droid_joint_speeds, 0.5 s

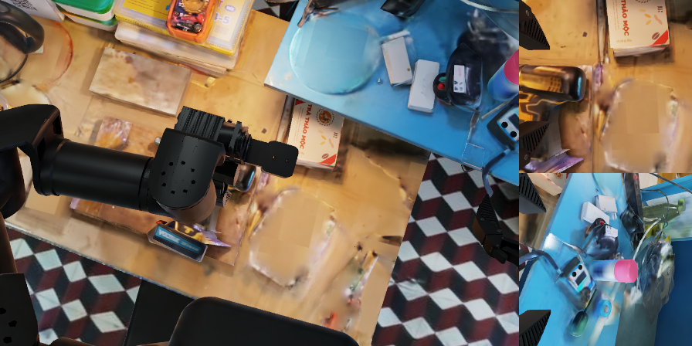R joints 28 -11 -34 -156 -5 67 42, 382 -336 296, 80 22 -56, 29 -96 3, 108. L joints -53 40 -86 -127 -34 85 -83, 330 110 141, 5 -1 -100, -100 4 -5, 85. Camera 157 12 1169, 17 4 -98, 25 -97 0

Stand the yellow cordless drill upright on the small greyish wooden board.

[0.00, 0.00, 0.00, 0.00, 0.00, 0.00, 0.00, 0.00, -0.05, -0.07, -0.07, 0.07, 0.00, 0.00, -0.03, 0.22]
